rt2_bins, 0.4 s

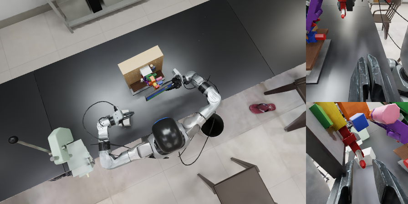R 270 -107 208, 5 100 0, 87 -4 -49, 25. L 210 117 199, 0 -97 -23, -100 0 3, 0. Camera 17 69 1189, 20 -8 -98, -41 -91 -1

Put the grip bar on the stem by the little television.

0 128 133 127 128 128 128 177 128 128 128 128 128 128 255
